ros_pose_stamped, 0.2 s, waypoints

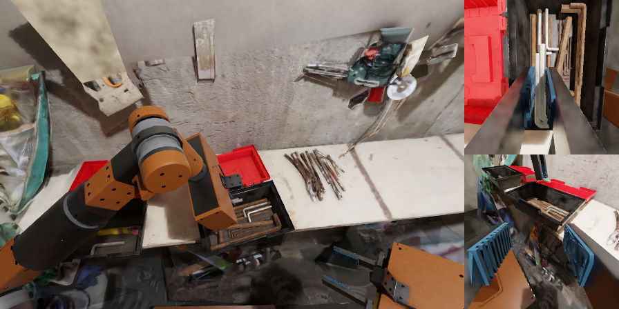R 318 -276 121, 51 74 -43, 82 -57 1, 50. L 458 -77 105, 9 -30 -95, -96 -28 0, 9. Camera 253 -85 566, 59 -1 -81, -1 -100 0
right_pose: {position: {x: 0.3176, y: -0.2763, z: 0.1210}, orientation: {x: -0.747, y: -0.396, z: -0.474, w: 0.246}}
right_gripper: {position: 0.0495}
left_pose: {position: {x: 0.4577, y: -0.0771, z: 0.1054}, orientation: {x: 0.789, y: -0.593, z: 0.128, w: 0.095}}
left_gripper: {position: 0.0093}

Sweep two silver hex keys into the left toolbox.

right_pose: {position: {x: 0.3176, y: -0.2762, z: 0.1210}, orientation: {x: -0.747, y: -0.396, z: -0.474, w: 0.246}}
right_gripper: {position: 0.0496}
left_pose: {position: {x: 0.4544, y: -0.0617, z: 0.1055}, orientation: {x: 0.785, y: -0.599, z: 0.127, w: 0.095}}
left_gripper: {position: 0.0000}
